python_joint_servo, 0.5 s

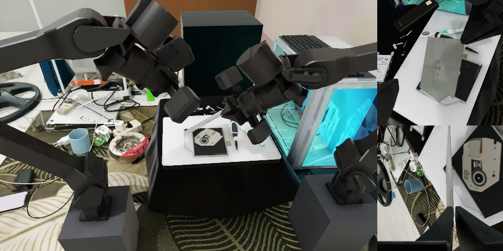R joints 74 66 48 -28 23 111, 151 -19 161, 54 50 -67, -48 -47 -74, 1. L joints -77 51 61 -55 -20 0, 113 86 248, 48 -57 -67, -86 -44 -25, 86. Camera -363 105 518, 80 -5 -60, -7 -100 -1
right.servo_j([1.293, 1.159, 0.836, -0.493, 0.394, 1.944])
right.gripper.move(0.001)
left.servo_j([-1.341, 0.883, 1.058, -0.964, -0.351, 0.008])
left.gripper.move(0.086)

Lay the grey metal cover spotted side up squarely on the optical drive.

right.servo_j([1.333, 1.127, 0.748, -0.488, 0.406, 2.000])
right.gripper.move(0.000)
